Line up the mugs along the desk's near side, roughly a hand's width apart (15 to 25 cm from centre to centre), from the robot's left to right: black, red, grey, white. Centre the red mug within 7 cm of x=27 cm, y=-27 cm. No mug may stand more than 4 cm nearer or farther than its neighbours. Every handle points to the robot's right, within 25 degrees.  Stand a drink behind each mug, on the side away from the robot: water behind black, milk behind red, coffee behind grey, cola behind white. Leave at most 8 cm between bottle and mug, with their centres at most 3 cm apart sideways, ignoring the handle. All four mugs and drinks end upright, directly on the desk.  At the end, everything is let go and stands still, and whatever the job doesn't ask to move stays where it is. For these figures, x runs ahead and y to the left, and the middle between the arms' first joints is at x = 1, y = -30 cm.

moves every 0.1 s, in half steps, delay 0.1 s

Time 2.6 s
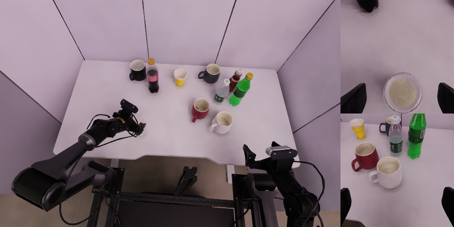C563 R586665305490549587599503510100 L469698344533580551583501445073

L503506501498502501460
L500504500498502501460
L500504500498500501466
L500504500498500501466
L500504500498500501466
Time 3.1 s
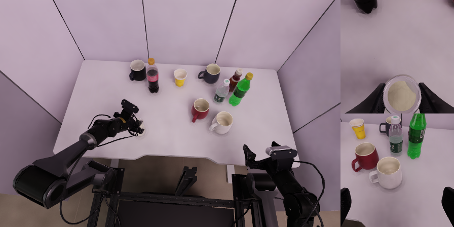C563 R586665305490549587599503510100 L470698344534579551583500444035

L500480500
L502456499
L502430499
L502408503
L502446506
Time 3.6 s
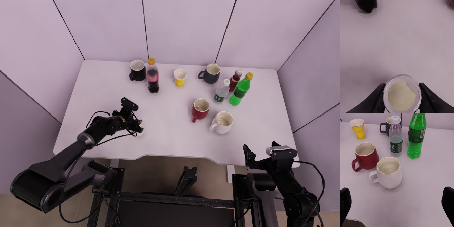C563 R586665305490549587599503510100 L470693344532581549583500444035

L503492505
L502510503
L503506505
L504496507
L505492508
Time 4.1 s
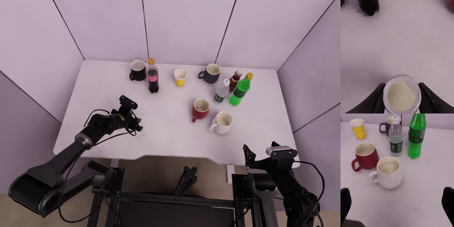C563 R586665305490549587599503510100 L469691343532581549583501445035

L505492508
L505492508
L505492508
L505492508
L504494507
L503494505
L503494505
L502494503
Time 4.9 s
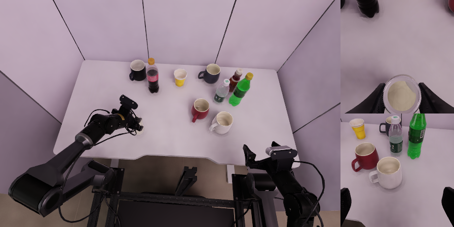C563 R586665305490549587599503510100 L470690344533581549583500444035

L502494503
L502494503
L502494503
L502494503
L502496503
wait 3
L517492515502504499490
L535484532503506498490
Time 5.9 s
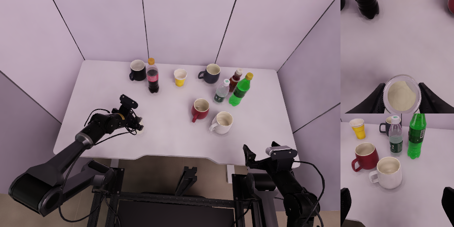C563 R586665305490549587599503510100 L470690344533580550583500444035

L570468560508510495490
L595458581512512492490
L615458592510512493490
L622464597508512495490
L628474594505510497490
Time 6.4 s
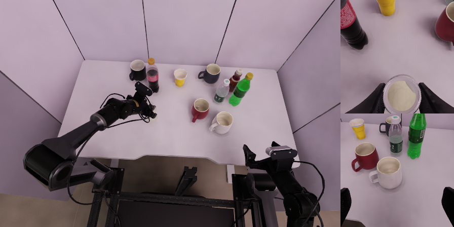C563 R586665305490549587599503510100 L487684358540577550578500437035

L626482592503508498490
L624498584
L616514580498502501490
L586540559495500503490
L558558541494500506490
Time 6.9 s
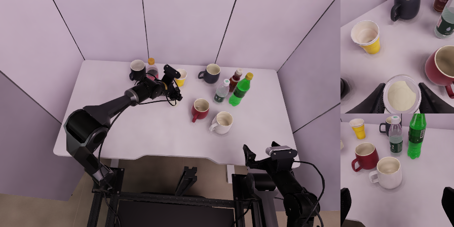C563 R586665305490549587599503510100 L514684378544575549575500433035

L526558519496498505490
L510548508
L501532502500498500490
L497528499
L492530495498500504490
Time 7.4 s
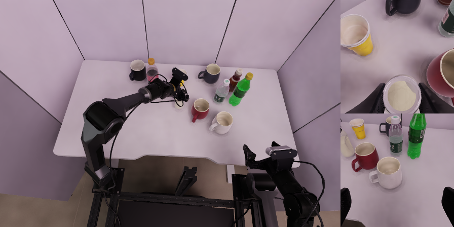C563 R586665305490549587599503510100 L520695381541578547575500434035

L491532494
L491522494
L492512495
L491512494
L491512494
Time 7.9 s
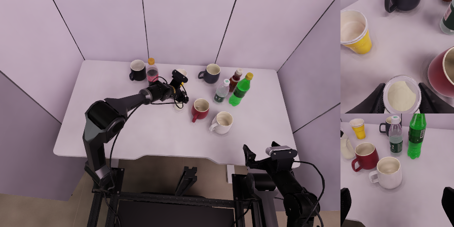C563 R586665305490549587599503510100 L520698381541578547575500434035

L490512492
L490512492
L491512494
L491512494
L491512494
L491512494
L491512494
L491512494
L491510494
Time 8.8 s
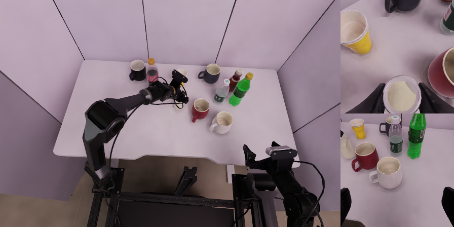C563 R586665305490549587599503510100 L520698381541578547575500434035

L491510494
L492510495496500505490
L492510495496500505490
L492510495496500505490
L492510495496500505490
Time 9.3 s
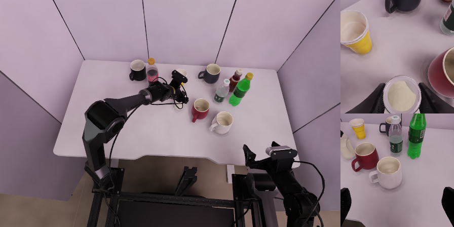C563 R586665305490549587599503510100 L520698381542578548575500434035

L492510495496500505490
L492510495496500505490
L492510495496502505490
L492510495496502505490
L492510495495500503540
L492510495496500505540
L492510495495500503539
L496504500497500502519
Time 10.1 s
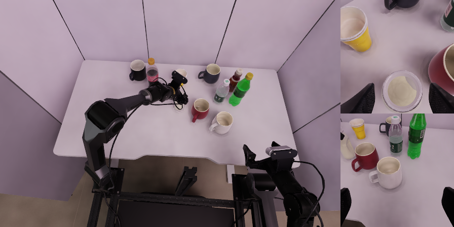C563 R586665305490549587599503510100 L519699380541579546575500434068

hold
hold
L498496504
L499496503
L491476494
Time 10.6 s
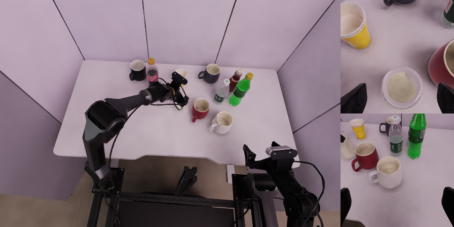C563 R586665305490549587599503510100 L519700380540580545575501433079

L482454483
L479432475502502496500
L482418471503506493500
L519422485506518484500
L554428498509528477500
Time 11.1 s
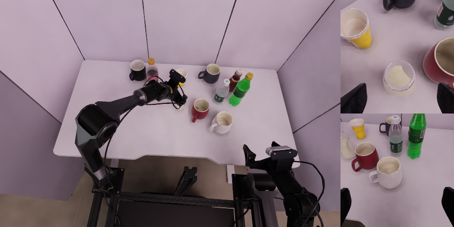C563 R586665305490549587599503510100 L517691376542579545573500431079

L596442516515534469500
L624450529519536464500
L639466538524532463500
L645472540527528464500
L648472533530522466500
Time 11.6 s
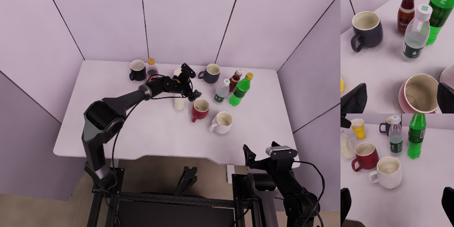C563 R586665305490549587599503510100 L537683380567563539554494416079

L647472528531518468500
L621474522526512474500
L596478516522508479500
L550478511513504487500
L513478508507500493500
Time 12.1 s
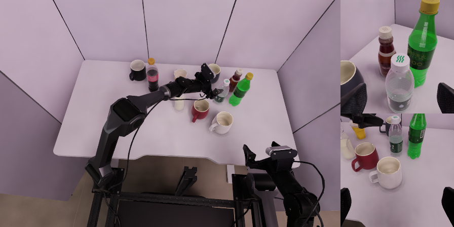C563 R586665305490549587599503510100 L562682385581544539544500410079

L499478506
L499480506
L498480504
L498480504
L498480504
L498480504
L498480504
L498480504
L498480504
L498482504
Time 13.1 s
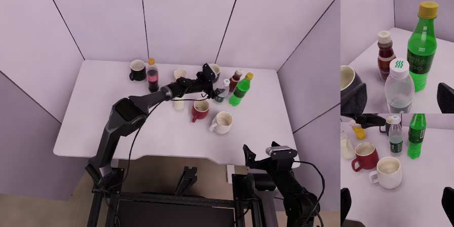C563 R586665305490549587599503510100 L563682385581542540544501410079

L499486503
L501492502
L501494502
L499494503
L499494503
L499496503
L501494502
L501494502
L499496503
L499496503
L501496502
L501496502
L510502508
L517508515
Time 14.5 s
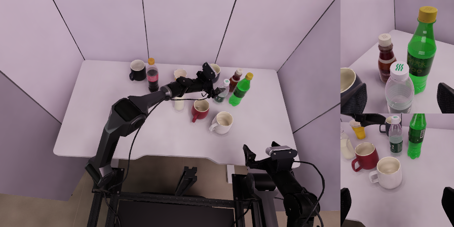C563 R586665305490549587599503510100 L563680385582541540544501410079

L535520525
L548538531
L555542529
L555540522
L545530511
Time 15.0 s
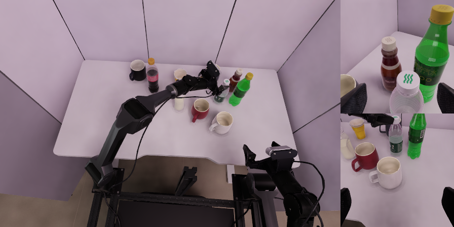C563 R586665305490549587599503510100 L570685392581541541545501411079

L537522505
L525514498497504499460
L517510494497504499460
L512508490498504501460
L511506491500502500460
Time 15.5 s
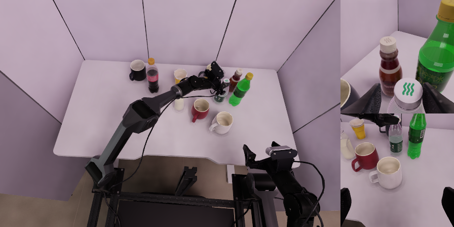C563 R586665305490549587599503510100 L574687394581541541545501411040

L509508492500502500467
L507508493500502500470
L507508493498502501470
L507508493498502501470
L507508493
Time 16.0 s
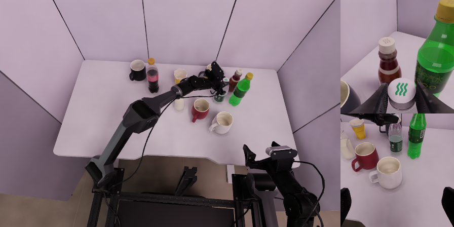C563 R586665305490549587599503510100 L574687394582541541545501410031

L507508493
L507508493
L507508493
L507508493
L507508493
L507508493
L507508493
L507508493
L507508493
L506506494
L504506495
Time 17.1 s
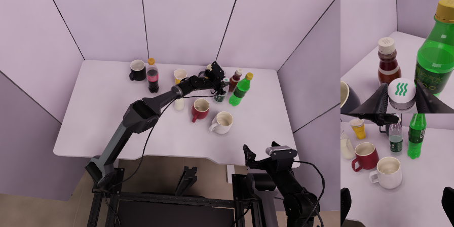C563 R586665305490549587599503510100 L575687394582541541544501410031

L503506493
L503506493
L503506493
L504506495
L503506493
L503506493
L504506495
L504506495
L503506493
L503482498502500496490
L505458504505498492490
L503410508509496485490
L501362513515494479490
L495334510515492479490
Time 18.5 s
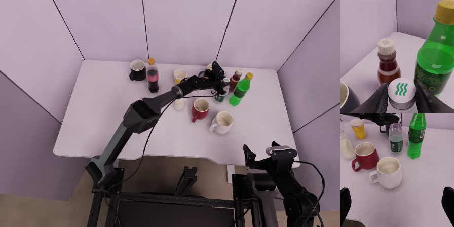C563 R586665305490549587599503510100 L575686394582540541545501410031

L488316508516492480490
L452326510511490483490
L418344513508486487490
L379368526506480491490
L352384541507474493490
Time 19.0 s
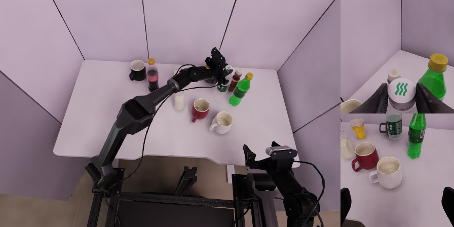C563 R586665305490549587599503510100 L569664394582534546548501412031

L334398548507468493490
L330404546509466492490
L327412538509464492490
L326420534511460491490
L328440521512456492490
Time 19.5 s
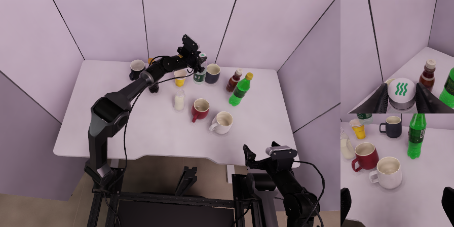C563 R586665305490549587599503510100 L537654401572536559563501423031

L328458511512450492490
L338482486510448493490
L349498462507448493490
L357510445506448494490
L363518439505444492490
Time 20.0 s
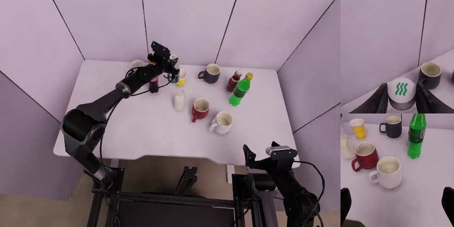C563 R586665305490549587599503510100 L506657397551537578584501445031

L360522450506438494490
L356526462507432496490
L355534479507424496490
L356538488507420496490
L381544494508426495490
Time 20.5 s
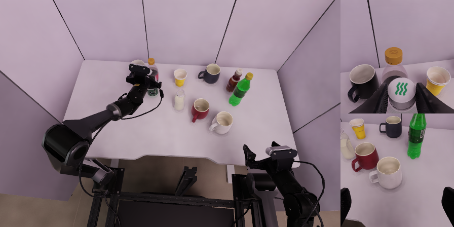C563 R586665305490549587599503510100 L480669388514538591599500485031

L405552497507434496490
L442550499506456498490
L469540501506476498490
L486526500507490500490
L494516502507496500490
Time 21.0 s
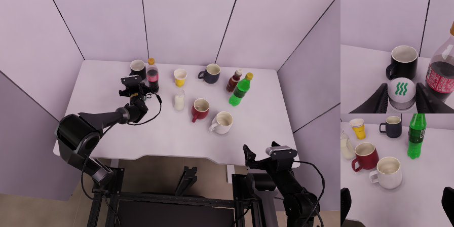C563 R586665305490549587599503510100 L466683386484540590598498518031

L494510499504498502490
L493508497502498503490
L492510495500498504490
L493514493498500504490
L494510494
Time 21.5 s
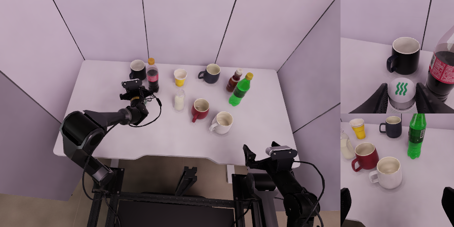C563 R586665305490549587599503510100 L466688385484542589598498519031

L494508494
L494508494
L494508494
L494508494
L494508494
L494508494
L493508497
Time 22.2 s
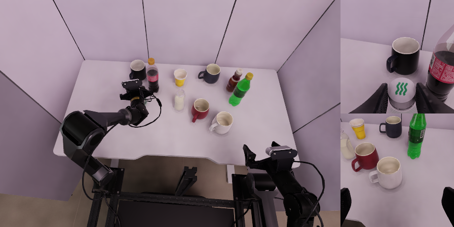C563 R586665305490549587599503510100 L466688385484541590598498519031

L493508497
L493508497
L493508497
L493508497
L493506497
L494506499
L496506498
L496506498
L496506498
L496506498
L496506498
L496506498498498501540
L498506497498500501540
L499506498498500501539
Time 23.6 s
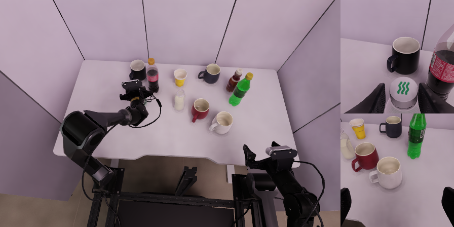C563 R586665305490549587599503510100 L465688385483542589598499519046

L502496503502500499519
L503492505
L504490507
L504490507
L504488507
L508478487
L513466468
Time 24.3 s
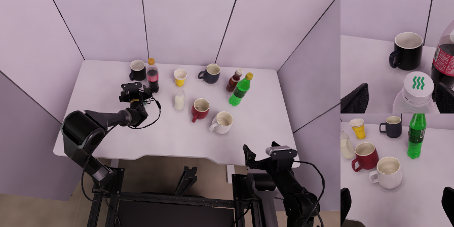C563 R586665305490549587599503510100 L465690383483543589598501519075

L515454457503502493500
L514446455505504490500
L505448485502510477500
L495454515500516467500
L489464560492524462474
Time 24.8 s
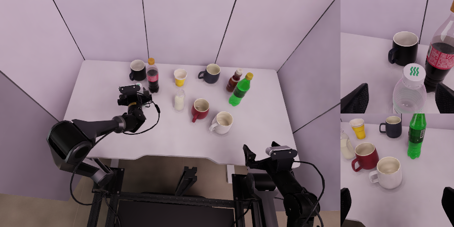C563 R586665305490549587599503510100 L465684376488545588599494516075

L485470591489528464474
L487472616484532472486
L487478627480536480500
L491488622476536492500
L493492585481528500500
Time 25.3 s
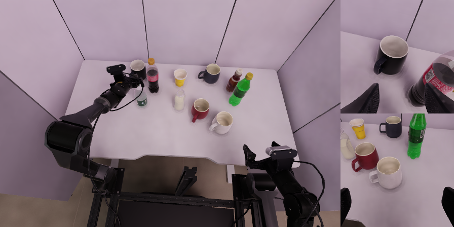C563 R586665305490549587599503510100 L460683396513556581597475501050

L488498584477526505500
L483504592474526515500
L476506606473528520500
L474514600472522530500
L473520594475518538500
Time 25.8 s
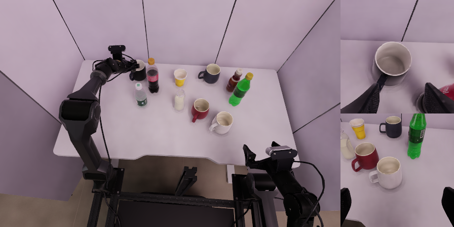C563 R586665305490549587599503510100 L457687416524573565597481485050

L475524583476510544500
L481526574481504548500
L494518554486500540500
L502510539491498534500
L496490524500498519500
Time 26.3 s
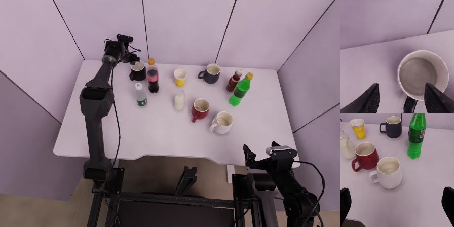C563 R586665305490549587599503510100 L453696431504587549598507479050

L488474515505498508500
L490468511508498502500
L493466512509498499500
L498466511509498499500
L497466509509498499500
L495468510509498499500
L498468511509498499500
L498468511509498499500
L498466511509498499500
L498466511509498499500
L498466511509498499500
L498468511509498499500
L498468511509498499500
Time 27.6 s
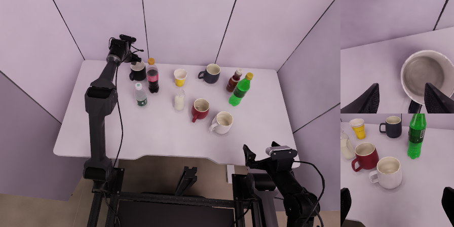C563 R586665305490549587599503510100 L452698432499588547597512479050

L497470509507498500500
L497472509507498500500
L497474507506498498500
L496478505
L496478505
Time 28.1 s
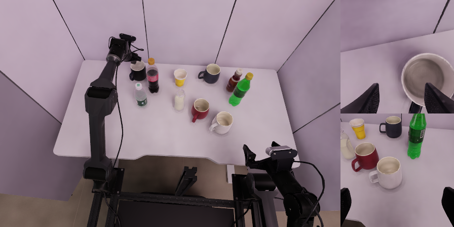C563 R586665305490549587599503510100 L452696432499587548597512479050

L496478505
L498478504
L499478506
L499478506
L499478506
L498478504
L498478504
L498482504
L498482504
L498482504
L498482504
L498484504
L498484504
L498484504
L498486501
L498486501
L498486501
L498486501
L498486501
L498488501
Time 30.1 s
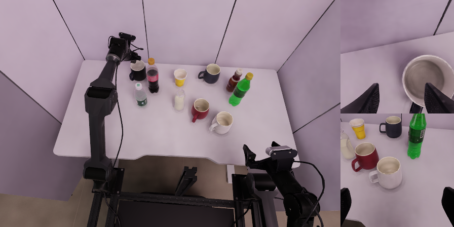C563 R586665305490549587599503510100 L452695433499587549597512480050

L498490501
L498494501
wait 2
L499510506
L499524510
L499552517
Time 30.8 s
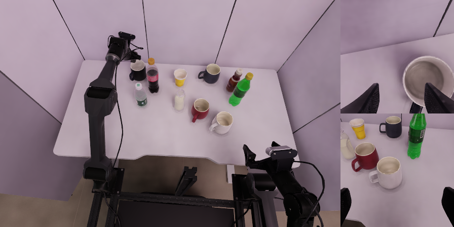C563 R586665305490549587599503510100 L452694433499587550597512480050

L501578523
L500590522
L500586519
L497566514
L498548511
